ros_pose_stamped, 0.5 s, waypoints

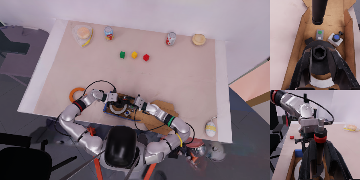R 279 36 179, 27 96 1, 96 -27 10, 13. L 285 71 86, 3 -77 -64, -100 1 -6, 26. Camera 2 -39 1057, 36 2 -93, 10 -99 2
right_pose: {position: {x: 0.2794, y: 0.0356, z: 0.1794}, orientation: {x: -0.540, y: -0.452, z: -0.587, w: 0.399}}
right_gripper: {position: 0.0132}
left_pose: {position: {x: 0.2847, y: 0.0715, z: 0.0864}, orientation: {x: 0.628, y: -0.651, z: 0.320, w: 0.282}}
left_gripper: {position: 0.0258}

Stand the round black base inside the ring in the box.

right_pose: {position: {x: 0.2773, y: -0.0042, z: 0.1704}, orientation: {x: -0.488, y: -0.607, z: -0.529, w: 0.337}}
right_gripper: {position: 0.0000}
left_pose: {position: {x: 0.2798, y: 0.0818, z: 0.0390}, orientation: {x: 0.652, y: -0.629, z: 0.301, w: 0.297}}
left_gripper: {position: 0.0004}
